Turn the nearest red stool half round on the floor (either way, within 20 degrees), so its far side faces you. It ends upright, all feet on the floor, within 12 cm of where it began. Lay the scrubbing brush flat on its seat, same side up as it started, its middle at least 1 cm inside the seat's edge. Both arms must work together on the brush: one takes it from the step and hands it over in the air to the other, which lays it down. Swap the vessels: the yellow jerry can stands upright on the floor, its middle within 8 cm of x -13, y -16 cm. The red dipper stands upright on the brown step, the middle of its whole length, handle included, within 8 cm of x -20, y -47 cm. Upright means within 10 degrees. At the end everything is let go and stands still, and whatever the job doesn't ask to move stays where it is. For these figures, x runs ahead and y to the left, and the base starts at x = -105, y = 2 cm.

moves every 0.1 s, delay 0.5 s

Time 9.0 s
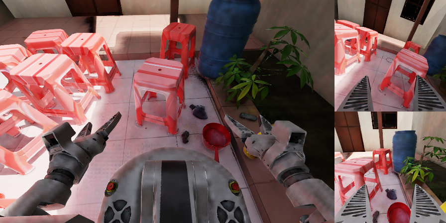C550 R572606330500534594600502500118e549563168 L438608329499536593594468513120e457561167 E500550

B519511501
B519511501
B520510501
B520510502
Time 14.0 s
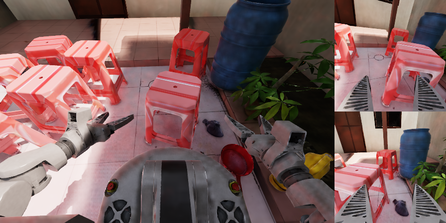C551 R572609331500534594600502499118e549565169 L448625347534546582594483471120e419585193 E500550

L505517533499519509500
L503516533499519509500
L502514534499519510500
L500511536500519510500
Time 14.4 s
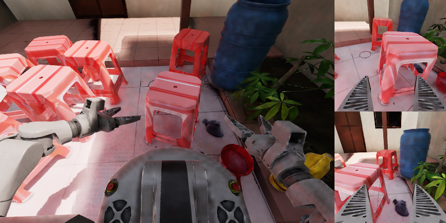C551 R572609331500534594600502499118e549565169 L455634357551554567583489445120e400585217 E500550

L500509537501519509500
L498503533502514507500
L498498529503509505500
L499497516502504502500
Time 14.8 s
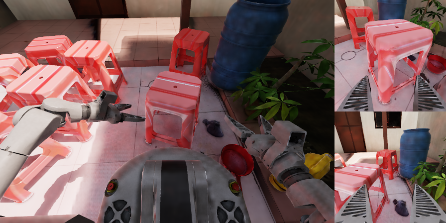C551 R572609331500534594600502499118e549565169 L462644365562563547564494424120e391579243 E500550

L499496509
L498499503
L498499502
L499500501
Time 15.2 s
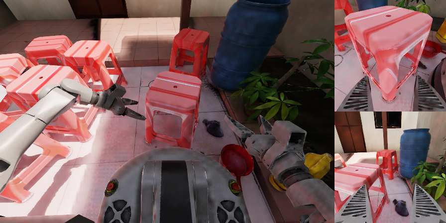C551 R572609331500534594600502499118e549565169 L464651374564570531544499410120e391573266 E500550

hold
hold
hold
hold
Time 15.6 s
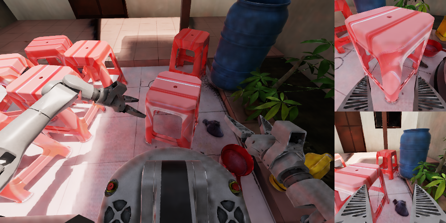C551 R572609331500534594600502499118e549565169 L464650377564570530542500409120e393572270 E500550

hold
L510512506500501501500
L521525512
L526525514500503500500
L525522514501503499500
L521516512501503499500
L518515509e512501517
L514511507
L511507507500501500500
L508504503500501500460
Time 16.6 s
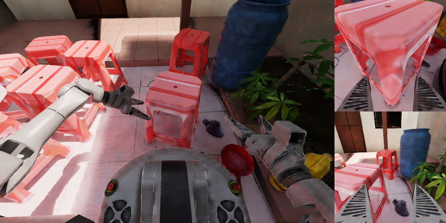C551 R572609331500534594600502499118e549565169 L471660381564571528540500408120e398575276 E500550

L503500502500501499460
L501500500500500499460
L501500499500500500460
L501500499500500500460
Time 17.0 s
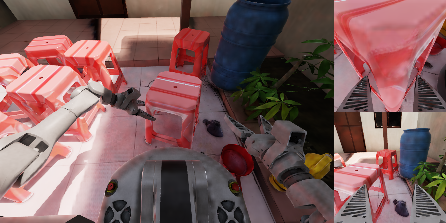C551 R572609331500534594600502499118e549565169 L477666384565571527538501407120e402576282 E500550

L502495496500497500490
L502490492500495500490
L503489483500488500490
L506491475500483500490
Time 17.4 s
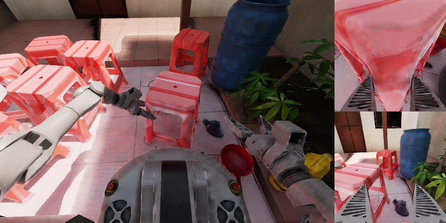C551 R572609331500534594600502499118e549565169 L478667384565571526537501407100e404577283 E500550

L510500465499480500490
L514506461498480499490
L518507463498479499490
L521505466498479499490
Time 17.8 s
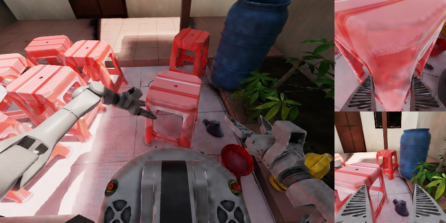C551 R572609330500534594600502499118e549565169 L479663383563571531543501410100e402578278 E500550

L522502471499479498490
L521501476499479499490
L521500481500479499490
L523499483500480498490
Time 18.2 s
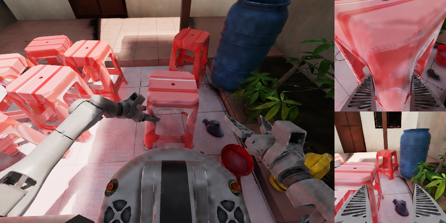C551 R572609330500534594600502499118e549565169 L481661374551571549567503426100e402588259 E500550

L524498486500479498490
L524498488500478499490
L526498492500477498490
L527499494500477498490
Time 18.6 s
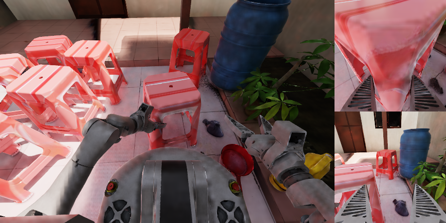C551 R572609331500534594600502499118e549565169 L487663364534571561586502449099e418601243 E500550

L527498498500477498490
L527499500500477498490e557488500
L524498502500480499490e542490510
L522498505500483499490
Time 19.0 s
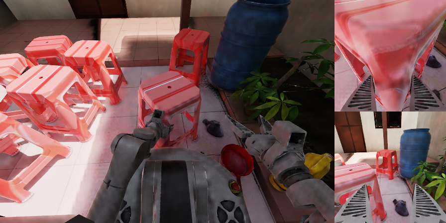C551 R572609331500534594600502499118e549565169 L496663359515571569597503477099e443607232 E500550

L516496507501487499490
L513496506501490499490
L506502505501495500490
L500508505
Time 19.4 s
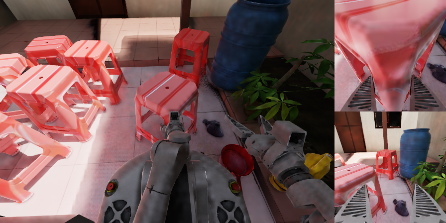C551 R572609331500534594600502499118e549565169 L506663358493571570600502509098e468604228 E500550

L499506503
L499502501
hold
hold
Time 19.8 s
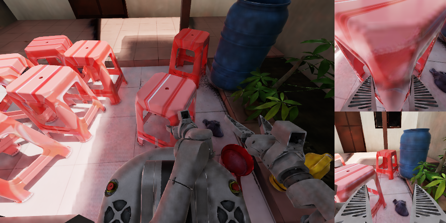C551 R572609331500534594600502499118e549565169 L512664359482571568597501525098e477602233 E500550

hold
hold
hold
hold
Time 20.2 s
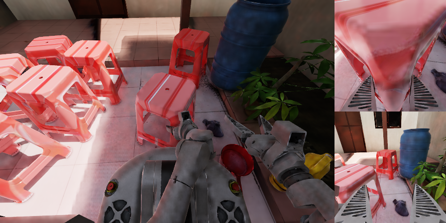C551 R572609331500534594600502499118e549565169 L512666359481571568597502525098e476602235 E500550

hold
L500499501500500500523
L500499501500500500523
L500499501500500500522
L501501499500500500505
hold
L501502499
L500502499
L501492490500507500500
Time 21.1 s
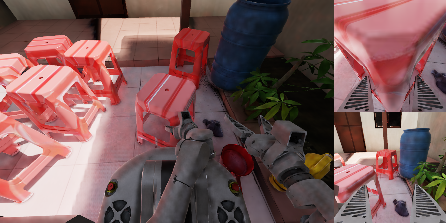C551 R572609331500534594600502499118e549565169 L512665360481570568597501526117e476602235 E500550

L501483482500513499500
L498478471499518500500
L498473465499522500500
L487476469500523501500
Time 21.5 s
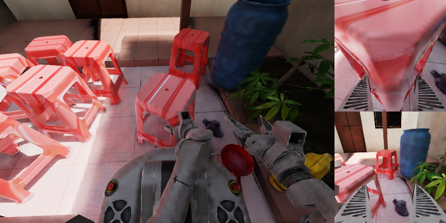C551 R572609331500534594600502499118e549565169 L512665360481570569597501526120e475602234 E500550

L476482476500523501500
L459490487500523502500
L448494495500524502500
L444495501501524502500
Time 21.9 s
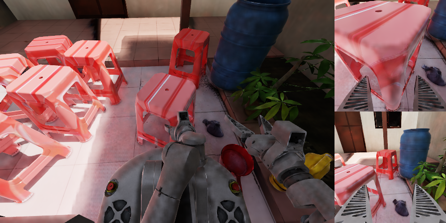C551 R572609331500534594600502499118e549565169 L513656353496570571600499506120e466604228 E500550

L445495503502524502500
L447497509501524503500e400444519
L448500513501524503500e412432525
L447501524501523503500
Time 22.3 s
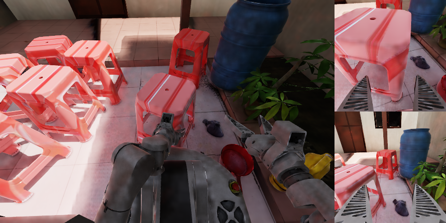C551 R572609331500534594600502499118e549565169 L502650345520570568596498474120e440605225 E500550

L450502528501524503500
L452501539502523502500
L451500547502522502500
L451496555503522502500
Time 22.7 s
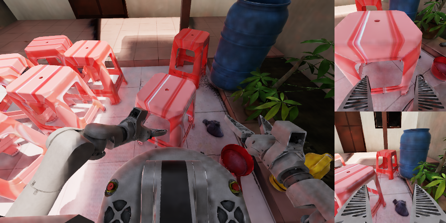C551 R572603330500534594600502499118e549560168 L483643347542570558582498443120e403585231 E500550

L451489563504521502500
L463484556505516501500
L476481547505511500500
L490488526503505499500
